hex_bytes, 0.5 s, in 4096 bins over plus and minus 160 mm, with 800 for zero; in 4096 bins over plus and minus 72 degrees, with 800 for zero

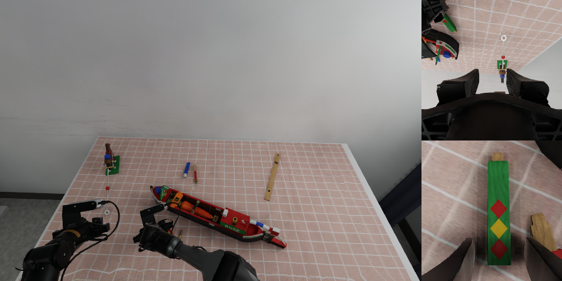R -226 875 371, -20 86 46, 91 -1 41, 43. L -370 671 308, -10 73 68, -99 0 -15, 42. Camera 890, 0 71 70, 100 0 0

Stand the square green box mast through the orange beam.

8268017A48007FF7FCFFF80080080080080080091D
